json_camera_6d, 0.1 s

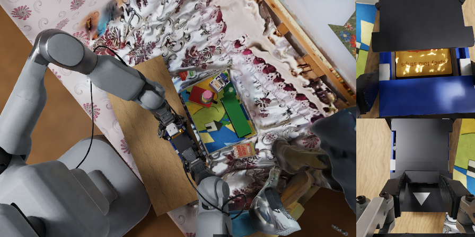R 42 138 1212, -20 -31 93, 84 -54 0, 40. L -5 68 1283, 29 48 82, -84 54 -2, 88. Camera 1390, -1 -5 -100
{"right": {"position": [0.042, 0.138, 1.212], "rotation": [-0.499, -0.782, -0.373, 0.843, -0.538, 0.001], "gripper": 0.040}, "left": {"position": [-0.005, 0.068, 1.283], "rotation": [0.458, 0.686, -0.566, -0.840, 0.543, -0.021], "gripper": 0.088}}

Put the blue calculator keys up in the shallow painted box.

{"right": {"position": [0.041, 0.140, 1.215], "rotation": [-0.497, -0.784, -0.371, 0.844, -0.536, 0.003], "gripper": 0.000}, "left": {"position": [-0.005, 0.068, 1.283], "rotation": [0.457, 0.686, -0.566, -0.840, 0.542, -0.022], "gripper": 0.048}}
